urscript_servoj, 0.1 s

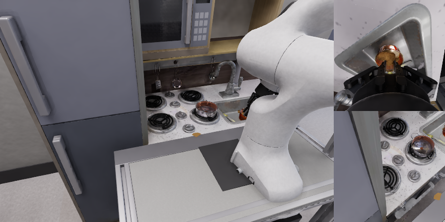R joints -74 34 29 -144 19 165 8, 341 -229 46, 17 35 -92, -87 49 2, 22. Camera -308 359 588, 79 -22 -57, -27 -96 0
servoj([-1.2955, 0.5955, 0.5146, -2.5086, 0.3242, 2.8759, 0.1452])
rq_move(190)

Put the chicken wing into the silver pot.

servoj([-1.3702, 0.4433, 0.5968, -2.5887, 0.3635, 2.8101, 0.1559])
rq_move(255)
